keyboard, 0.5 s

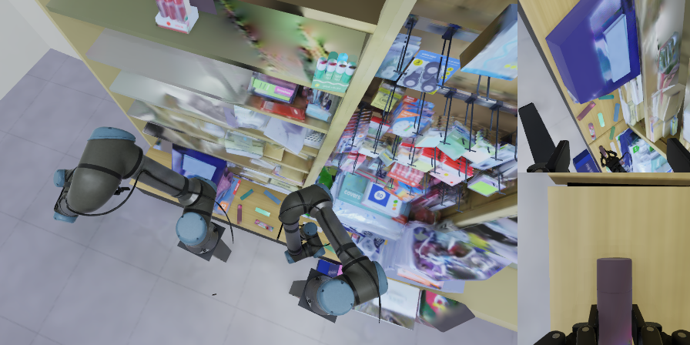R 270 1857 286, -8 100 3, 31 0 95, 31. L -628 1289 469, 58 77 26, 45 -57 69, 88. Camera 1875, 0 93 37, 100 0 0

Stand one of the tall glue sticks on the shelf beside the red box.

R> a1 r27 w1 x31
